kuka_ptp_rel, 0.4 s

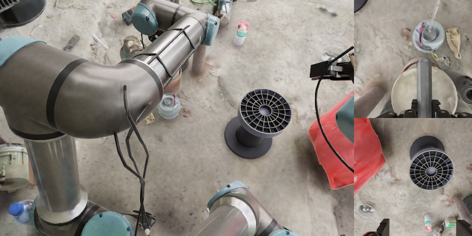R joints 45 -127 111 -96 -71 -41, 372 -271 550, 48 -2 -88, 1 100 -2, 88. L joints 72 -67 89 -116 -88 -38, 657 146 275, 6 3 -100, -34 94 0, 21. Camera -12 57 1034, 45 3 -89, 10 -100 2

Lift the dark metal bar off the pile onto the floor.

L: PTP_REL {A1 8.90, A2 -1.29, A3 4.12, A4 -3.34, A5 -0.99, A6 18.21}
L: GRIP(0.4)
